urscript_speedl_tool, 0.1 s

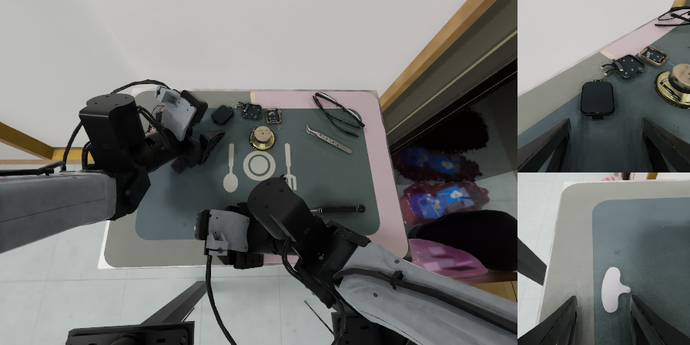R -66 435 13, -81 59 3, 3 -1 100, 46. L -92 422 235, 59 48 66, 75 -2 -66, 62. Camera 453, 3 95 30, 100 -4 0

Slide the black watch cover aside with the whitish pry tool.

speedl(in_tool([-0.002, -0.002, 0.004, 0.00, 0.00, 0.00]), a=5) # right
rq_move(137) # right
speedl(in_tool([0.003, -0.001, 0.016, 0.02, -0.01, 0.02]), a=5) # left
rq_move(93) # left
